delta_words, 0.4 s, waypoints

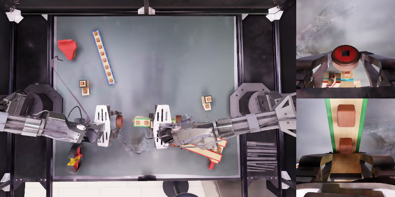R 13 729 -60, -33 94 9, -1 9 -100, 31. L -111 765 -61, 41 91 10, -2 -10 100, 51. Camera 846, 1 100 4, 100 -1 0

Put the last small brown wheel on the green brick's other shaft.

R left 1 up 7 near 7 ccw 1 tipleft 1 close 31 L right 3 up 7 near 4 tipright 1 close 41
